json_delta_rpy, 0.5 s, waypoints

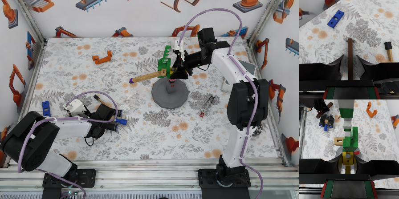R 405 -108 166, 7 85 -52, 100 -8 0, 34. L 245 300 19, 57 67 -48, 76 -65 -1, 40. Camera -177 -3 948, 50 -1 -87, 0 -100 1

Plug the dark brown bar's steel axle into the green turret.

{"right": {"position": {"x": 0.8, "y": -0.8, "z": 0.9}, "rotation": {"roll": -0.2, "pitch": 0.4, "yaw": 0.1}, "grip": 0.00}, "left": {"position": {"x": -1.6, "y": -2.8, "z": -3.0}, "rotation": {"roll": -1.0, "pitch": 0.6, "yaw": -0.3}, "grip": 0.00}}
